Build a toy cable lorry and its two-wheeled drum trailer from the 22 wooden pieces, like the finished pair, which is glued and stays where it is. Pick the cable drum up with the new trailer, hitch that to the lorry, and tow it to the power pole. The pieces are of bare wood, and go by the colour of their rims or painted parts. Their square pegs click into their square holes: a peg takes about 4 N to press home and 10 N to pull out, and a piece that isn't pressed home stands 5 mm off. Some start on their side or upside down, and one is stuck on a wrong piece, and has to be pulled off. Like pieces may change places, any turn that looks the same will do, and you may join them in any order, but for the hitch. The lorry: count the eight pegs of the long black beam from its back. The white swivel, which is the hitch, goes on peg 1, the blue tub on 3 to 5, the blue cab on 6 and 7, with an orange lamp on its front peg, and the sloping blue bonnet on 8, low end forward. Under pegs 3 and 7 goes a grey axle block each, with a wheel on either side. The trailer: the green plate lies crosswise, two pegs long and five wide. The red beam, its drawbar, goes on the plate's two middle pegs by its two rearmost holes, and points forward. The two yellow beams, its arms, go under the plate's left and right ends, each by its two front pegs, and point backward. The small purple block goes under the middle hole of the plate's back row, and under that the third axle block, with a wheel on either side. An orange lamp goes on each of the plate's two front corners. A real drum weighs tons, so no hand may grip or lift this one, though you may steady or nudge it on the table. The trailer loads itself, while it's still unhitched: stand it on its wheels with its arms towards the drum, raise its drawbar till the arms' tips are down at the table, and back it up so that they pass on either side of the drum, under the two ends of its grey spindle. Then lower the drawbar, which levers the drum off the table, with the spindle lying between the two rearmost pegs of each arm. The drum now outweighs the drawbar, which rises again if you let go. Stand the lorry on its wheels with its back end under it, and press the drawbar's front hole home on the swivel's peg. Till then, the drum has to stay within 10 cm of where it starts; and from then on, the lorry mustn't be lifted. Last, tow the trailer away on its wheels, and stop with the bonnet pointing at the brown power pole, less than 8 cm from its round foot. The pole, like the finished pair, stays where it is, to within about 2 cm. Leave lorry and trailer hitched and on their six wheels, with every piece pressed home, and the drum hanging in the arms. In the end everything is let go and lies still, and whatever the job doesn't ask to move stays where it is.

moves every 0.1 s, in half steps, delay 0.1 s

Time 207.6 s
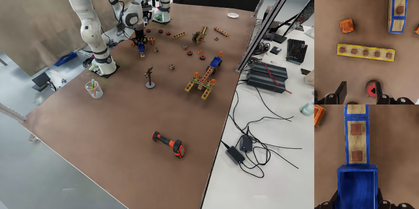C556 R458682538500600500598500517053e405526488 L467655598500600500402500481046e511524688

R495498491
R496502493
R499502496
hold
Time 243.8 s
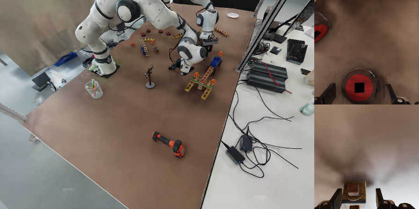C556 R526689477453573550427499432054e462569460 L600690511503598480402498479075e558593633

R502504506 L505504496
R500502503 L507500499
L507498499
L506498501
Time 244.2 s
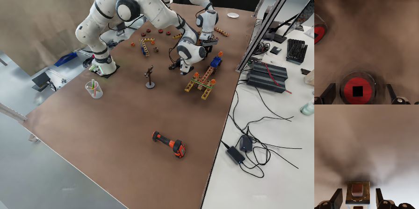C556 R526689478455574550426500433054e461568461 L600691510503598480402499479075e557594632

hold
hold
hold
hold
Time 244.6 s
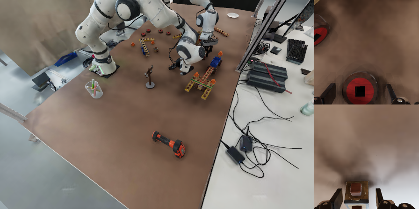C556 R526689478455574550425500433054e461568461 L600690510504598480402499479075e557594632

R501502502500500500460 L498500501499500498460
R501502502500500500460 L500500500499500498460
R501502502500500500460 L498500501502500499460
R501502502500500500460 L498502504502500499460
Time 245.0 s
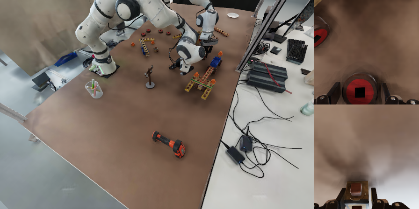C556 R526689478455574550425500433036e461568461 L601690509504598479402500479058e557594632

R502502499500500500468 L498502504502500499460
R502502499500500500468 L498502504500498500460
R502502499500500500468 L498502504500498500460
L498502504500498500460
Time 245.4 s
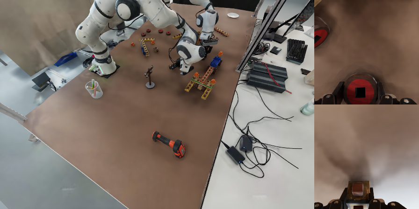C556 R526689478455574550426500433032e461568461 L601690509504598479402500480052e557594632

L498502504
L498502504
L498502504
L498502504
L498502504
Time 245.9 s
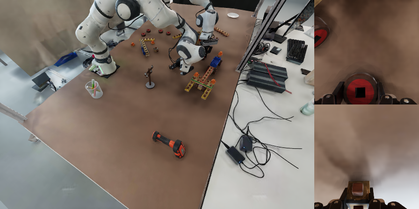C556 R526689478455574550426500433032e461568461 L601690509505598479402500480051e557594632

L498502504
L498502504
L498502504
L498502504
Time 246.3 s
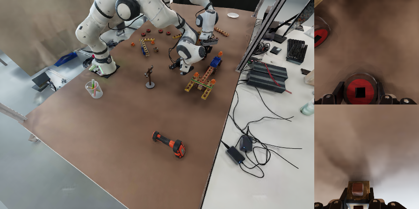C556 R526689478455574550426500433032e461568461 L601690509505598479402500479051e557594632

L498502504
L498502504
L498502504
R502484499 L498484504
R502464499 L498466504
R508448506505492493490 L491444523504502502490
R513432513511486485490 L483420543
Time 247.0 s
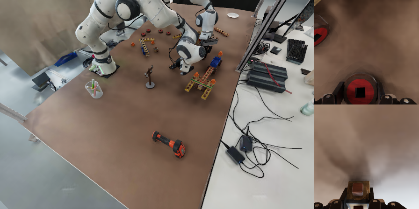C556 R526688478456574550426500433032e461567461 L600690510505598479402500479051e557591633

R514436520516482482490 L474416566505500503490
R512446524519480479490 L467420582505500503490
R510462528520478481490 L462432595504500502490
R502474522517484486490 L466450575
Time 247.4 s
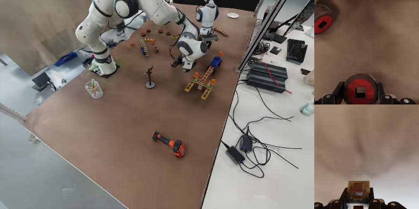C556 R530683479459576550432511427032e460565462 L598683518504598483402500479051e558579637

R507480520516484484490 L463456578503500500490
R511480519517484480490 L460456577503500500490
R515480521518482477490 L459452581501500502490
R511480519516488482490 L468454561
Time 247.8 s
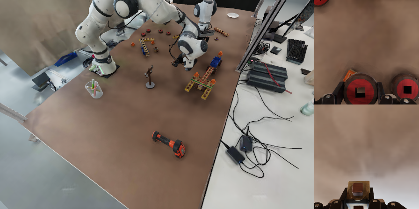C556 R532682481460576551441522422032e459565462 L593680530503599487402501479051e558565643

R511480519516486482490 L469450563498502501490
R512480521516484482490 L469448565498502501490
R514480523518482477490 L464446572501500502490
R511480519514486483490 L468452553
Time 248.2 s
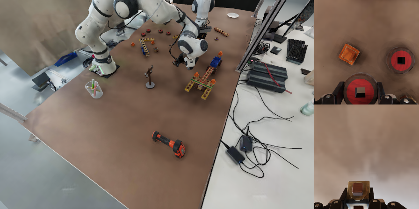C556 R534681483463576553450532419032e459565461 L589677542503599490402501479051e556555649

R511480519514486483490 L468448553
R514480520515484480490 L465448555497500503490
R516480523516482476490 L462448563
R513480518513486481490 L469452547
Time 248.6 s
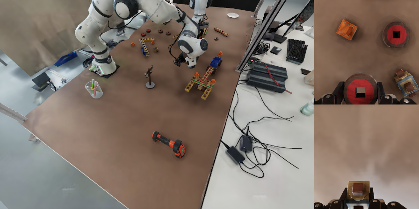C556 R536681485466577554461541418032e459565460 L584674553503600493402502479051e553547656

R511480519515486480490 L467448548497500503490
R512482521515484480490 L466446549
R515480521516482476490 L461444556498502504490
R511482519513486481490 L468450540
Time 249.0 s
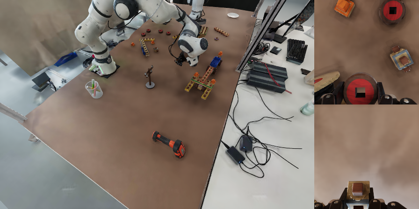C556 R539680487469577556472549417032e459564460 L580671564503600495402502478051e549540663

R511484519513486481490 L469448544
R512484521515484480490 L469448547497504503490
R515484524516482476490 L465446555497504503490
R511486519513486481490 L471450537497504503490
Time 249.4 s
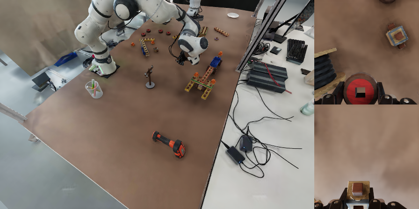C556 R542679490472577557484555418032e459564459 L576668575502600498403501477051e544534669

R512486521513484478490 L471448540497506503490
R514488523514480476490 L469446544497506503490
R515488524515480474490 L469448544497506503490
R519486529517476470490 L467446548497506503490
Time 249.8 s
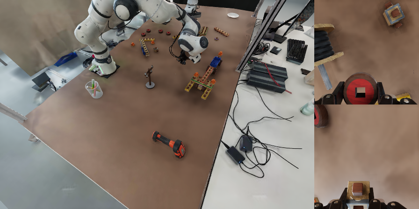C556 R545679492475577559501561421032e459564459 L571664587501600500403501477051e536529677

R524486532519474466490 L466444549497506503490
R528486534520470462490 L470446538497506503490
R531486534521468459490 L473450527497506503490
R531484534519468458490 L481456508497506503490
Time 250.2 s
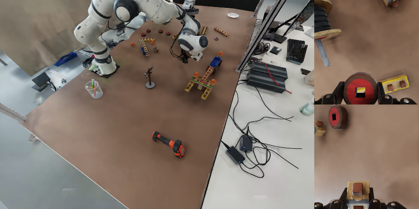C556 R548678495479576561520564426032e459565458 L568662596501600501403501476051e529526683

R534484534518468456490 L487462490497508503490
R534482534518468456490 L491466476495508504490
R534482534518468456490 L493468470497508505490
R534482534517468455490 L493470467497506505490
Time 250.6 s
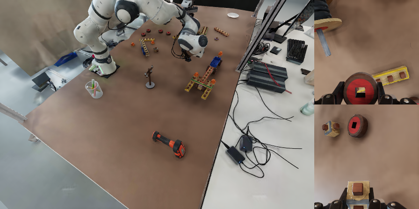C556 R552678500485576564545563436032e459566457 L566660600502600502403502476051e525524687

R535482533517468455490 L493470467497506505490
R535482533516468453490 L496472467495506504490
R537482535516468453490 L499478474497504503490
R538482533516468453490 L500488484
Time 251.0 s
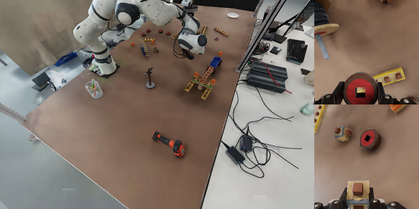C556 R558677504492574566570552451032e459567456 L565657596501600500402500479051e525524687

R538480533514468454490 L501498494
R539480535513468453490
R541478533513468453490 L500506500
R544478534511468451490 L500506500
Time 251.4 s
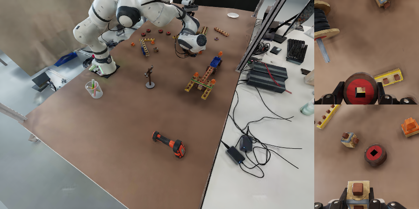C556 R561677508496573569585538464032e460569455 L566656596500600500402500479051e524524687

R543478532511468451490 L500506500
R541480531510470453490 L500506500
R539482528508472454490 L500506500
R529482520506480466490 L500504500
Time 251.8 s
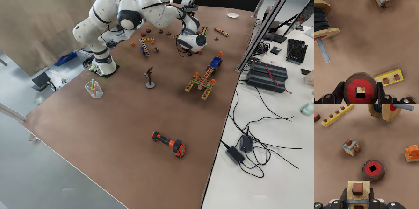C556 R566676512502570571596519479032e461571454 L566656596500600500402500479051e525524687

R527488517505482472490
R524492514505484475490
R522492513505488478490
R518496509503492485490
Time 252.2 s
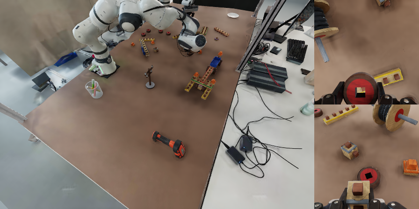C556 R569676515505569573599506487032e461573453 L565657596500600500402500479051e525524687

R512500505502494490490
R511502504502496493490
R511502504503496495490
R511500504503496495490
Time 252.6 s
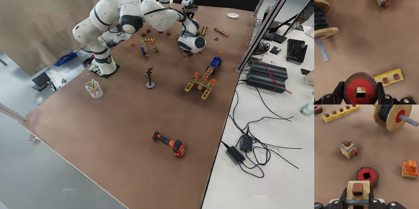C556 R570678515506568573599503489032e462574453 L565657596500600500402500479051e525524687

R511494504502496496490
R511488504
R509484505
R509482505
